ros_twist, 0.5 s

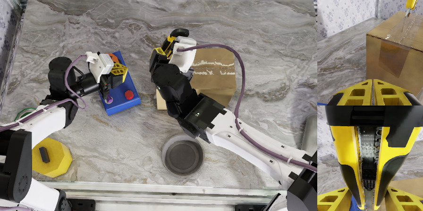R 392 4 261, 93 18 -31, 6 -94 -35, 35. L 391 130 161, 51 -83 -22, -84 -54 7, 0. Camera -3 -5 935, 35 3 -94, 4 -100 -2

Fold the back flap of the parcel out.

right_twist: {linear: {x: 0.000, y: 0.000, z: 0.000}, angular: {x: 0.00, y: 0.00, z: 0.00}}
right_gripper: {position: 0.000}
left_twist: {linear: {x: 0.025, y: -0.023, z: -0.004}, angular: {x: -0.02, y: -0.05, z: -0.11}}
left_gripper: {position: 0.000}
